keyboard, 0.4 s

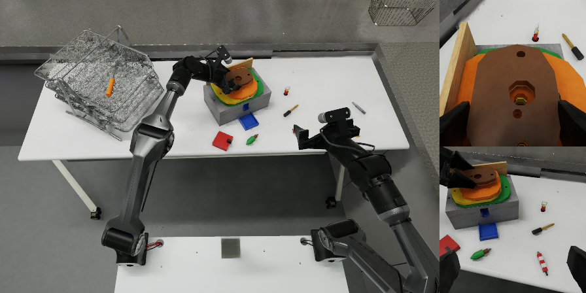R 264 610 408, -23 48 85, 96 -1 27, 96. L 55 745 695, 71 61 36, 45 0 -89, 76. Camera 895, 1 87 49, 100 -1 0

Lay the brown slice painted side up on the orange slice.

L> f1 s1 x10
